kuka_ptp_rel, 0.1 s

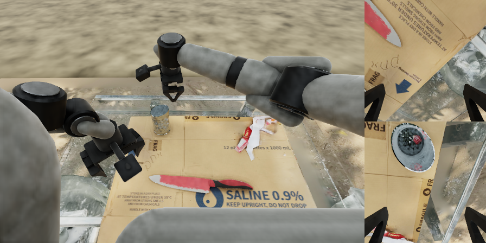R joints -57 -7 -55 -70 -44 48 -87, 594 102 200, 18 1 -98, 97 17 17, 89. L joints -65 91 -81 -135 -27 -11 -62, 315 227 168, 0 -1 -100, -65 76 -1, 89. Torso joints 400. Base. Camera 63 58 586, 69 1 -72, 1 -100 -1

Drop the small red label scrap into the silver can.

END
